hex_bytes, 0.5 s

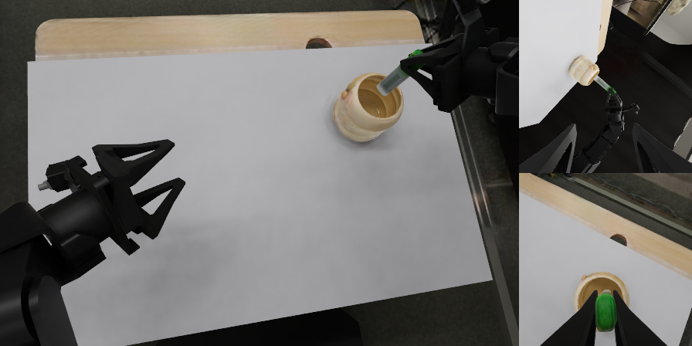R 282 418 266, -40 75 53, 79 -1 61, 15. L -50 404 96, 72 32 62, -18 -77 61, 55. Base. Camera 609, 14 97 22, 99 -14 0

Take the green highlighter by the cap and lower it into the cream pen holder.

63D7EC9A08157AC82EFFF800800800800800800702800800800
